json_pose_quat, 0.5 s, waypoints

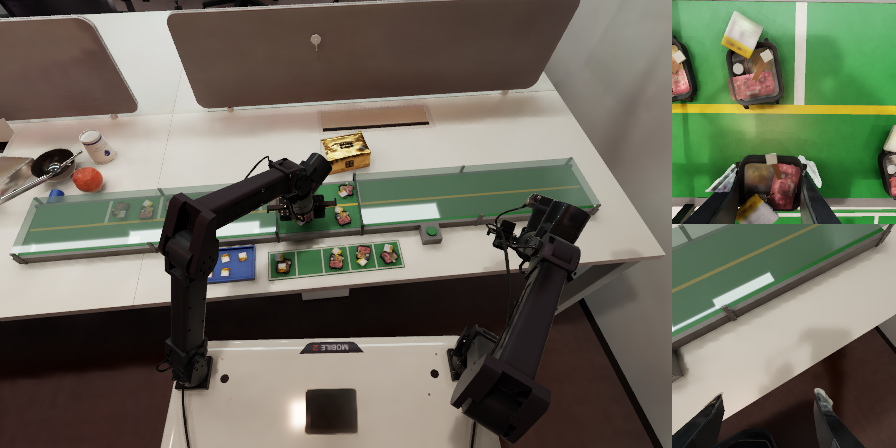R 225 -434 167, 57 -28 -77, -44 -90 0, 57. L 376 64 63, 29 2 -96, 6 -100 0, 42. Camera -166 0 866, 54 -2 -84, -3 -100 1
{"right": {"position": [0.225, -0.434, 0.167], "rotation": [0.078, 0.916, -0.212, 0.331], "gripper": 0.057}, "left": {"position": [0.376, 0.064, 0.063], "rotation": [0.004, -0.989, -0.032, -0.147], "gripper": 0.042}}

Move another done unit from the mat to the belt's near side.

{"right": {"position": [0.226, -0.433, 0.167], "rotation": [0.074, 0.919, -0.206, 0.328], "gripper": 0.058}, "left": {"position": [0.388, 0.064, 0.055], "rotation": [0.006, -0.988, -0.034, -0.151], "gripper": 0.029}}
